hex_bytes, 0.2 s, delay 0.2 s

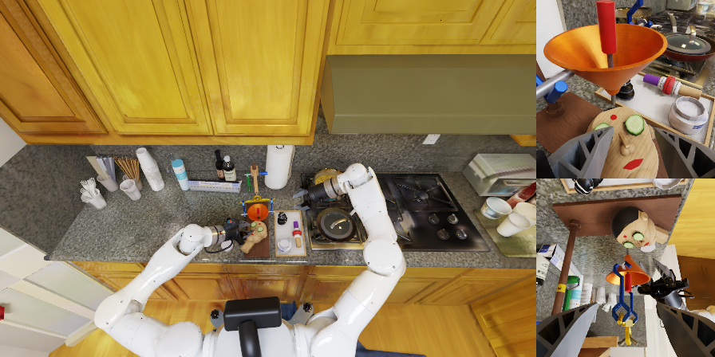R 106 824 611, -80 59 5, -7 -1 -100, 52. L -96 968 566, 75 50 44, 51 -1 -86, 36. Camera 1111, -1 74 68, 100 1 0

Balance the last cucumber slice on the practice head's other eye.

8008008008008008005557F97EE76F800800800876
